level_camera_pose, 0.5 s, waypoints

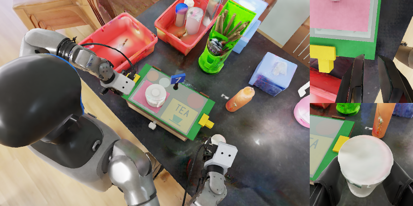R 195 646 107, 25 44 86, 95 4 -30, 35. L -121 668 290, 31 95 -8, -50 8 -86, 15. Camera 809, -1 94 35, 100 1 0
R549661277525544586595504470035 L470667323531595492450508414015

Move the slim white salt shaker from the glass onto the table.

R566671270548544576584503446019 L470667322530595492450508414014
